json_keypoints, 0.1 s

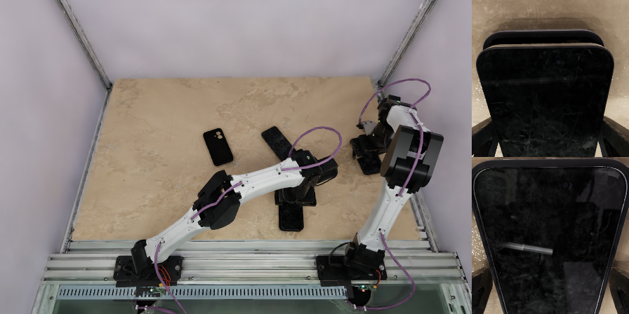R 390 -435 13, -1 0 -100, 19 -98 0, 88. L 198 -142 33, 0 1 -100, -5 -100 -1, 71. Camera -157 28 950, 50 1 -87, 0 -100 -1
{"right": {"points": [391.7, -435.0, 133.3, 380.2, -381.8, 13.5, 400.7, -487.5, 13.0]}, "left": {"points": [198.9, -143.0, 152.5, 196.0, -187.5, 32.2, 200.5, -96.5, 32.9]}}

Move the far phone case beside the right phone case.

{"right": {"points": [391.6, -435.0, 133.3, 380.2, -381.8, 13.5, 400.7, -487.5, 13.0]}, "left": {"points": [201.8, -141.6, 151.5, 199.8, -165.5, 31.2, 202.3, -114.8, 31.8]}}
